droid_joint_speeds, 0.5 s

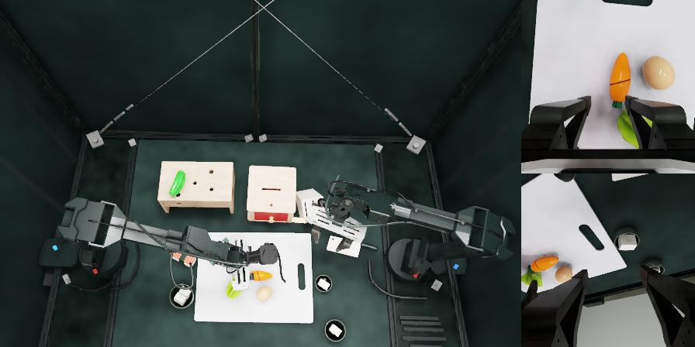R joints -21 -18 29 20 81 90, 15 -202 150, -31 13 -94, -38 -93 0, 54. L joints -5 9 16 5 46 -16, -39 17 68, 3 -32 -95, -99 -11 1, 41. Camera -293 -18 1300, 41 1 -91, 2 -100 0

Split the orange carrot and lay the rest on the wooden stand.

[0.00, 0.00, 0.00, 0.00, 0.00, 0.00, 0.00, -0.02, 0.03, -0.03, -0.01, -0.07, 0.13, 0.25]
